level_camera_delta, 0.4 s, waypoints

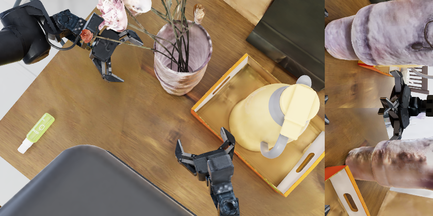R 93 806 92, -25 38 89, 96 0 27, 106. L -69 811 268, 84 37 -40, -43 -1 -90, 106. Camera 902, 0 98 19, 100 0 0

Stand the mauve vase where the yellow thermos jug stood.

R482513556498505499501 L512508557502512502501
